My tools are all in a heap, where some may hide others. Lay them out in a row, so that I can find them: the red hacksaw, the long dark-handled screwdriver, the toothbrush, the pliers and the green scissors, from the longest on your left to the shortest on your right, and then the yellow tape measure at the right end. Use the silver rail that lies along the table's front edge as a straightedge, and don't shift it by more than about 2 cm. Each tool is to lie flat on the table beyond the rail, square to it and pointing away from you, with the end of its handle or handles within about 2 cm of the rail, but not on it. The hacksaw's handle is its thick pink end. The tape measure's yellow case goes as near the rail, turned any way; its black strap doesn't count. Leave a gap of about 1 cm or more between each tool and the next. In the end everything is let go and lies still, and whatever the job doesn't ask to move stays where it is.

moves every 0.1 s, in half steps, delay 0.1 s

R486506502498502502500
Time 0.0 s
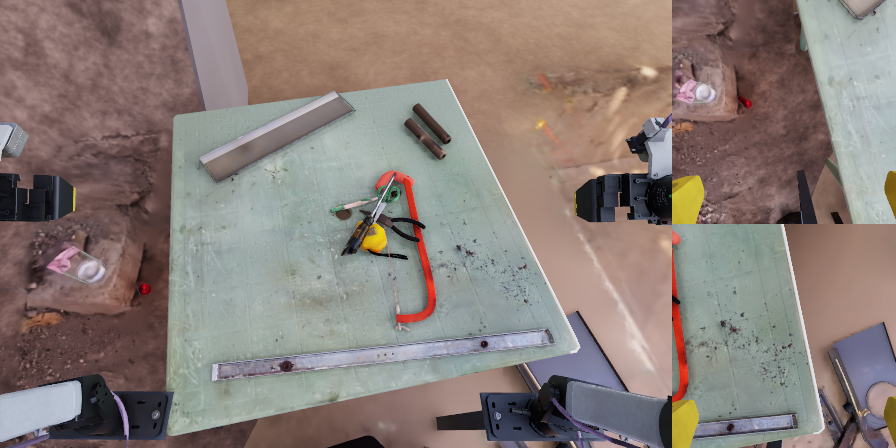C561 R604622324502589545600497501094 L382624329499588547600501500094

R470510504496504502500
R446520507495510505495
R429528511493514507495
R447526509493516505500
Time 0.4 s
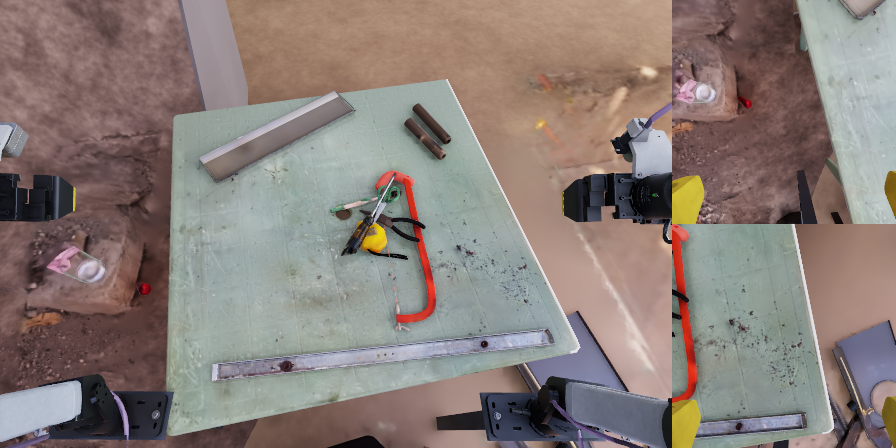C561 R597624324500590543600499502091 L382624329499588547600501500094

R449524510495520505494
R445526513493524505494
R430536517491524507500
R449530514493520505500
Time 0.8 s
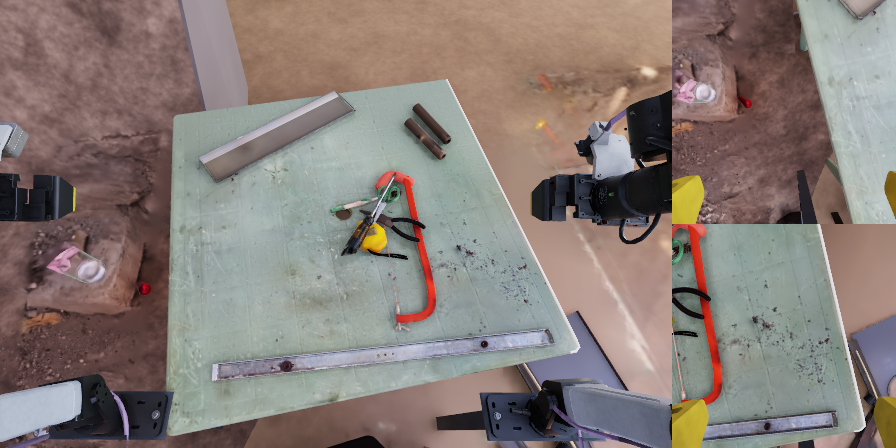C561 R586627325499592540600502498084 L382624329499588547600501500094

R453530514493522505495
R447528515493522505495
R432534517491522505500
R447528515492518503500
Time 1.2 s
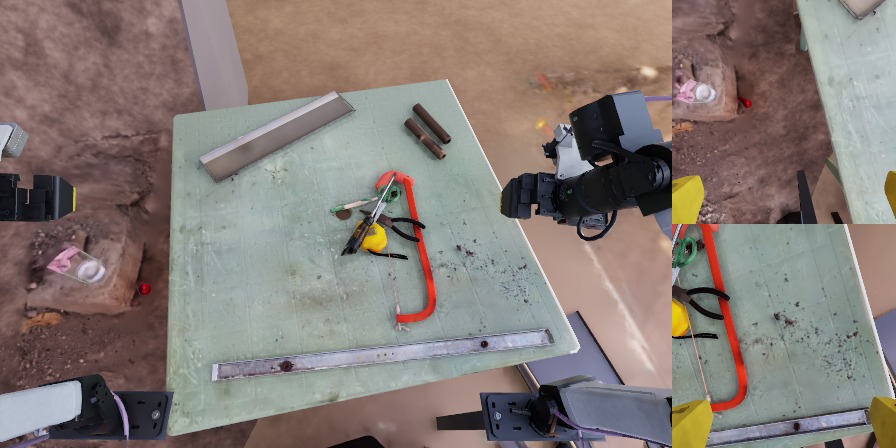C561 R576631327498593536600505492080 L382624329499588547600501500094

R449526514494520503495
R443522515494522503495
R428526517494522503500
R444520517496518502500
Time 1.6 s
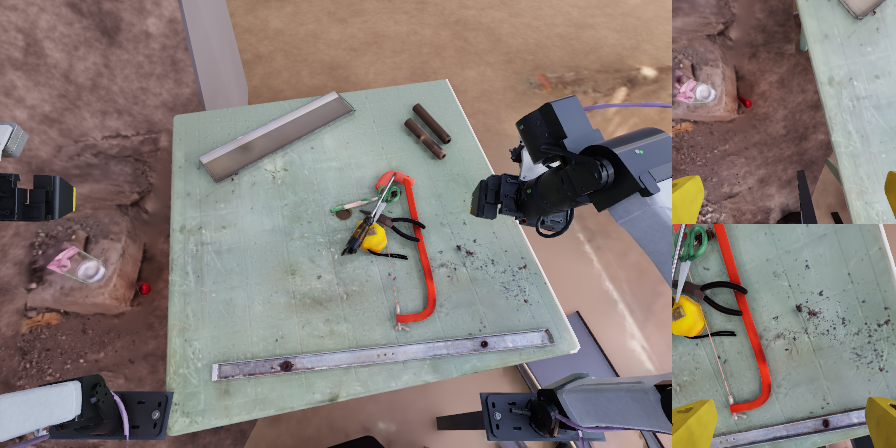C561 R565636328498595531599506486075 L382624329499588547600501500094

R448518519497520504494
R444514519497520504494
R430518521497520504500
R441518513496516502500
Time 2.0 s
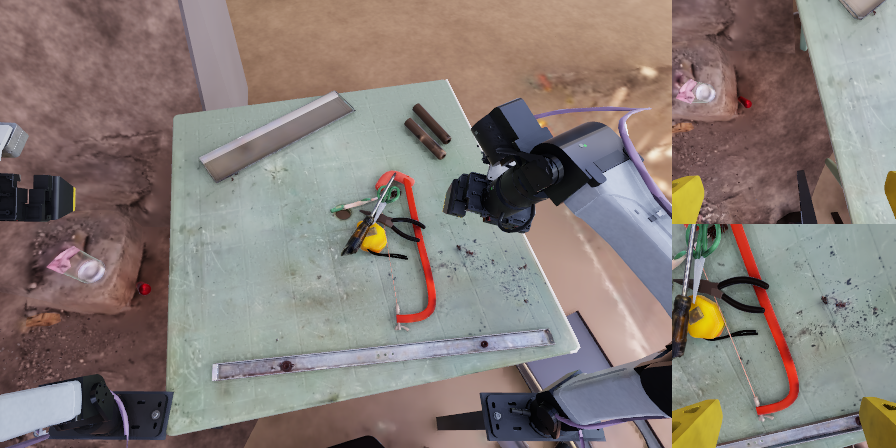C561 R555640330498596527597508479069 L382624329499588547600501500094

R445520513494518503495
R441518515494518503495
R428522517494518503500
R445522509494514501500
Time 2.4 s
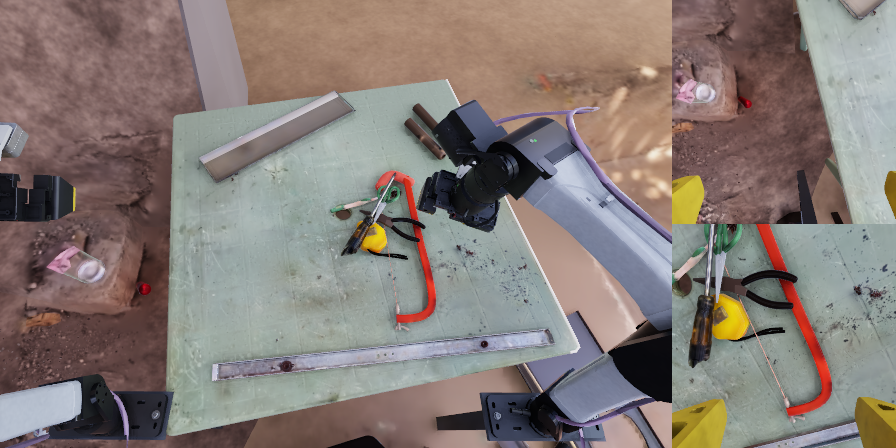C561 R544643333496597524596510473065 L382624329499588547600501500094

R444526507492516499495
R441522511492518501495
R427526513490518501500
R446526501490512499500
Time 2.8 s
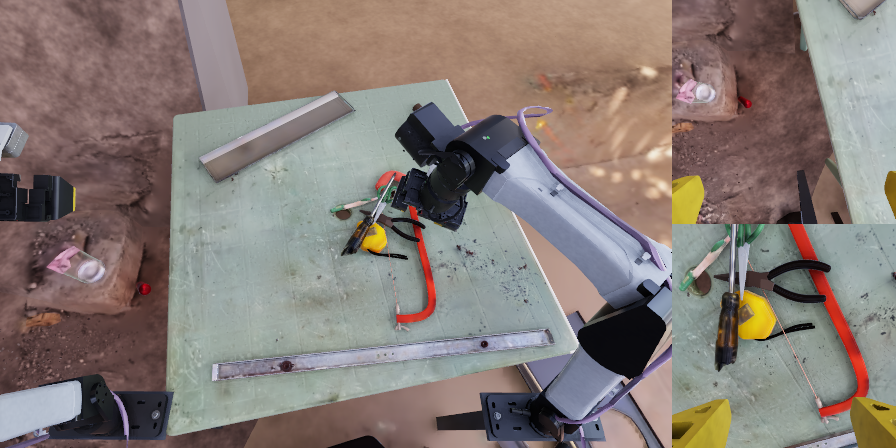C561 R533647336496597522594512467060 L382624329499588547600501500094

R449530496488514498495
R447528497488516500495
R438526502488516500500
R459526495488510498500
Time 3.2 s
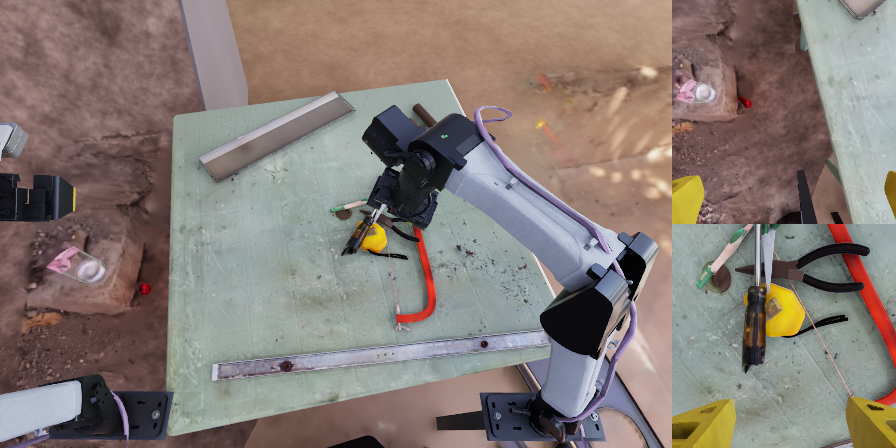C561 R522650338495598519592512462056 L382624329499588547600501500094

R468526490487510496500
R477520491487510496500
R473516493490508497500
R473522491490506497500
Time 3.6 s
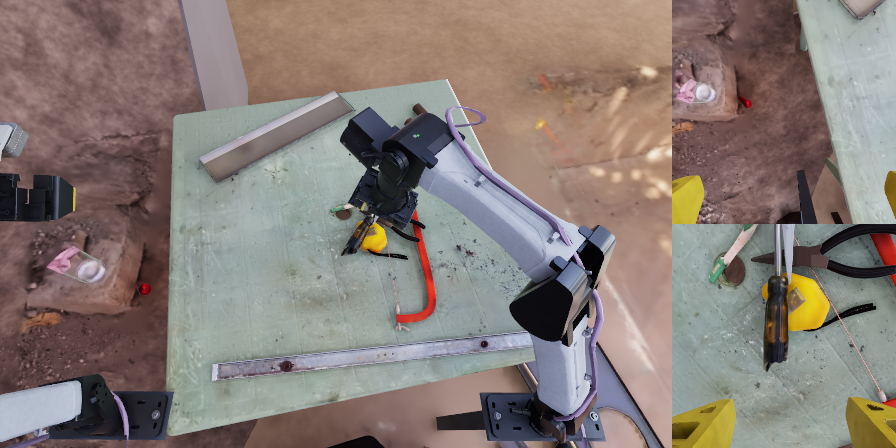C561 R515653339494598517590513457056 L382624329499588547600501500094

R484522486489506495500
R488520487489504493495
R489516489491504493495
R489518489491504495500
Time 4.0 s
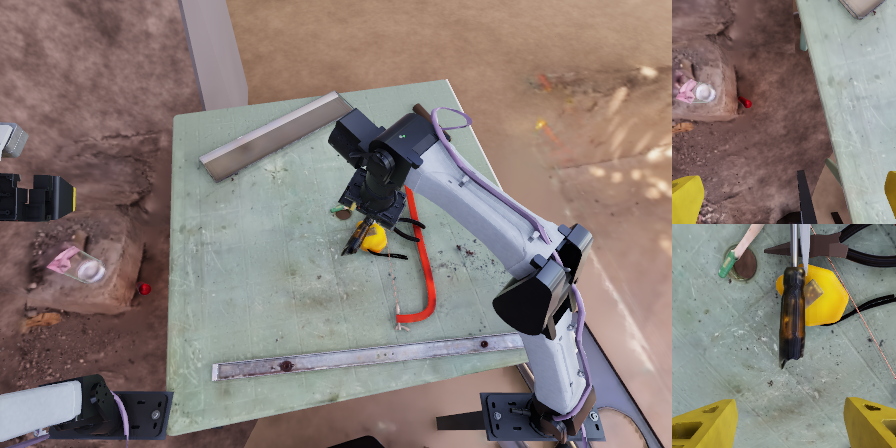C561 R511654340493599516588513455052 L382624329499588547600501500094

R490520487489504493500
R490520487489504493500
R493518489491502493500
R500518486491502493500
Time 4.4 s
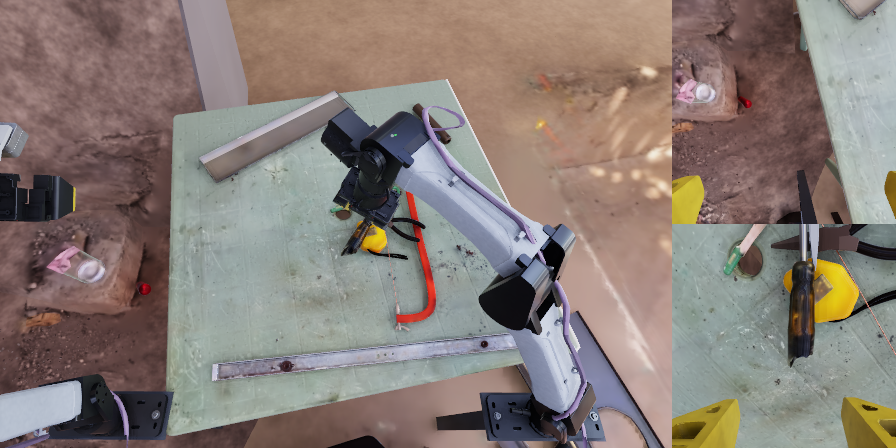C561 R508655340493599515588513454051 L382624329499588547600501500094

R506516485491500493500
R506514487493500493500
R504514487493500493500
R506514487493500493500
R506514487493500493500
R505512489493500493500
R505512489493500493500
R505512489493500495500
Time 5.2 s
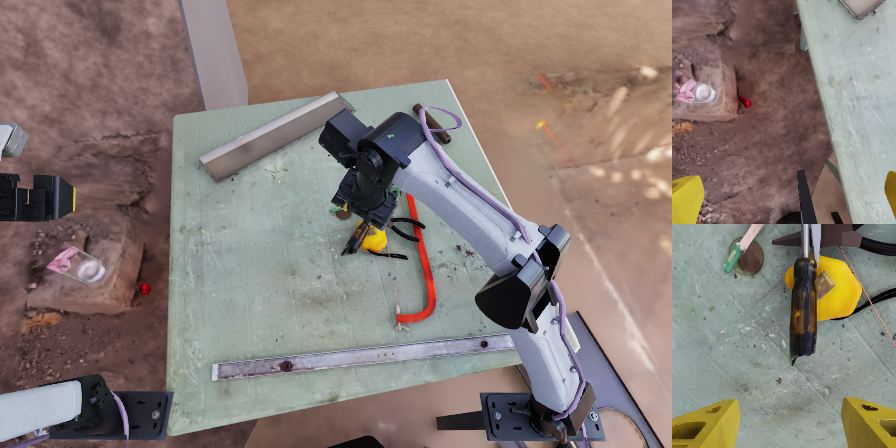C561 R508655340493599514588513453051 L382624329499588547600501500094

R506516487493500493500
R506516487493500493500
R508516487493500493500
R508516487493500493500
R508516485493500491500
R508514487493500493500
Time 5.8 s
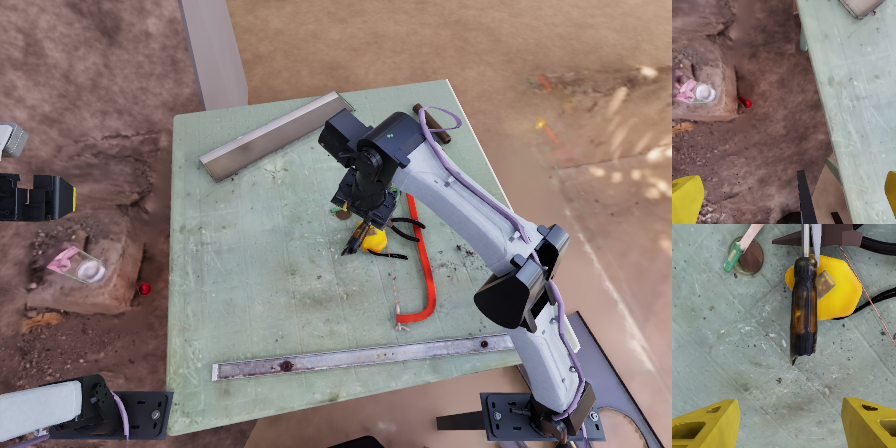C561 R508655340493599514588513453051 L382624329499588547600501500094

R508514487493500493500
R506514487493500493500
R508514487493500493500
R508512487493500493500
R508514487493500493500
R508514487493500493500
R506514487495500493500
R508514487493500493500
R508514487493500493500
R508512487495500493500
R508512487495500493500
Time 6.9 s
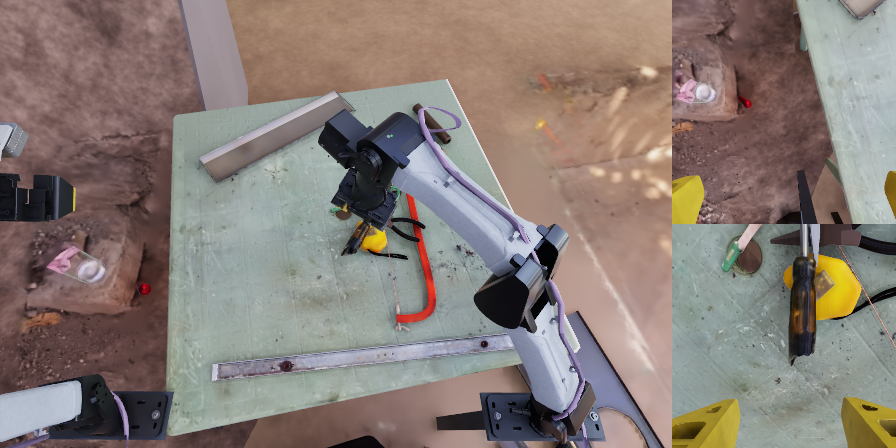C561 R508656340493599513588512453051 L382624329499588547600501500094

R507524489495500493500
R505534491495500495500
R503556496495500495500
R500564500
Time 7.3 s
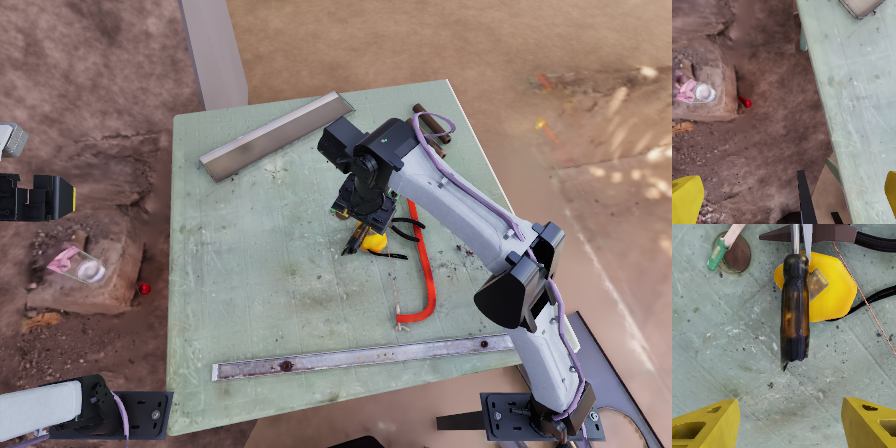C561 R509661339497599510588508453051 L382624329499588547600501500094

R495564507
R491554511507500507500
R490532515509500509500
R490522515509500509500
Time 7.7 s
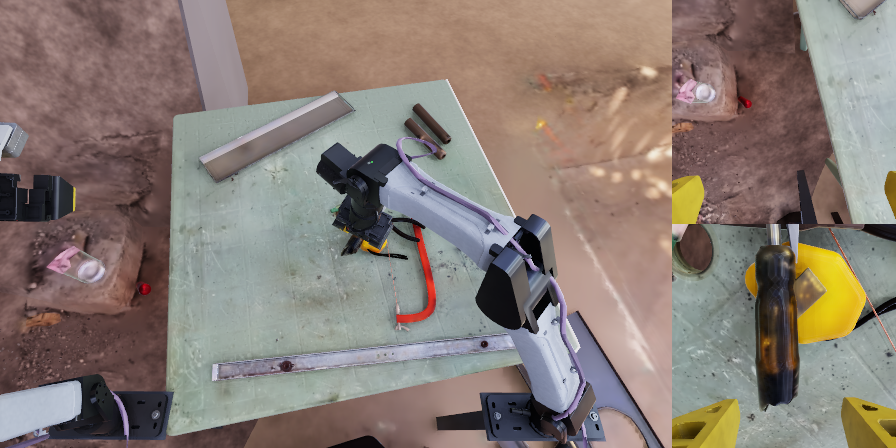C561 R509676339500600507588503453051 L382624329499588547600501500094

R490514513509498507500
R493514509507498505500
R497506504
R500504504
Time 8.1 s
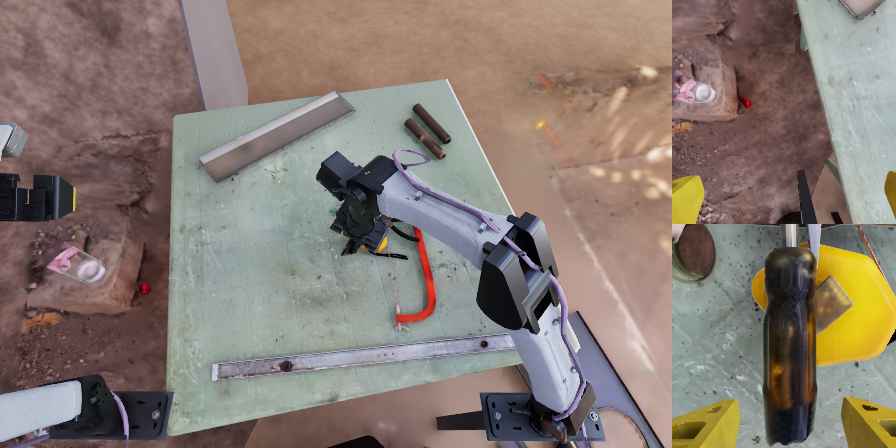C561 R508681340497600510588507453051 L382624329499588547600501500094

R502504502
R504508500
R504506500
R504508500
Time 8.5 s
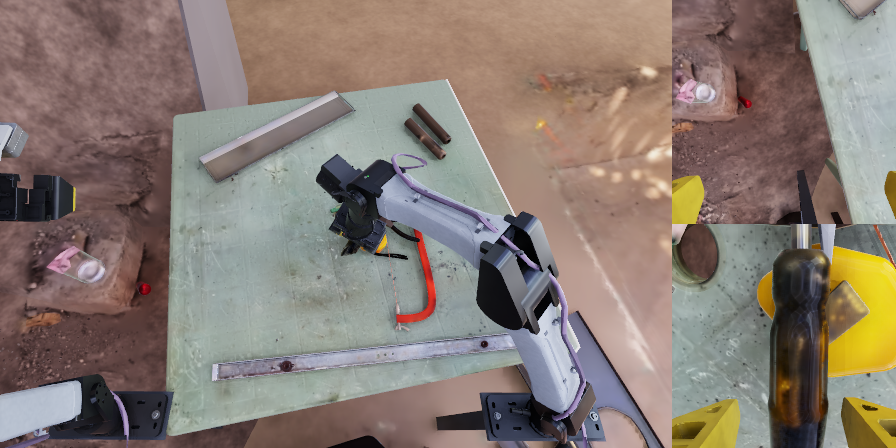C561 R507684341496599511588509453051 L382624329499588547600501500094

R506510499
R508516497
R507514495
R507510495
